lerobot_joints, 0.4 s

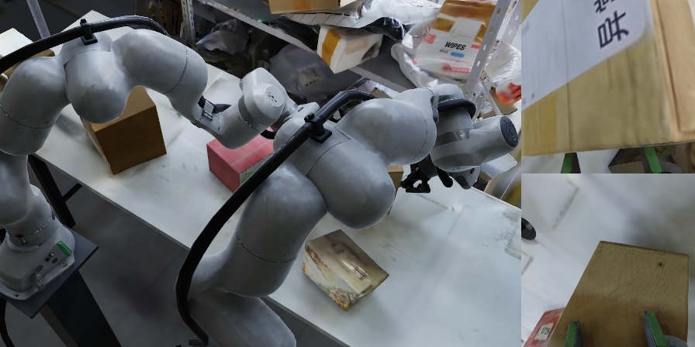R joints -13 26 -8 -103 38 111 8, 602 -397 152, 2 56 -83, -73 -56 -39, 51. L joints -39 36 -1 -98 -81 136 62, 507 -271 146, -9 -82 -57, -56 -43 71, 51. Camera -303 -552 1260, 51 32 -79, 54 -84 0
{"right_j1.pos": -13.0, "right_j2.pos": 26.3, "right_j3.pos": -8.3, "right_j4.pos": -102.6, "right_j5.pos": 38.2, "right_j6.pos": 111.2, "right_j7.pos": 7.9, "right_grip.pos": 59, "left_j1.pos": -38.6, "left_j2.pos": 35.9, "left_j3.pos": -1.0, "left_j4.pos": -98.0, "left_j5.pos": -81.4, "left_j6.pos": 136.2, "left_j7.pos": 61.8, "left_grip.pos": 58}

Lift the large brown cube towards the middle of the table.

{"right_j1.pos": -11.0, "right_j2.pos": 17.4, "right_j3.pos": -7.2, "right_j4.pos": -115.2, "right_j5.pos": 39.7, "right_j6.pos": 112.1, "right_j7.pos": 9.0, "right_grip.pos": 58, "left_j1.pos": -37.2, "left_j2.pos": 27.9, "left_j3.pos": -2.2, "left_j4.pos": -108.8, "left_j5.pos": -85.2, "left_j6.pos": 136.7, "left_j7.pos": 67.3, "left_grip.pos": 59}
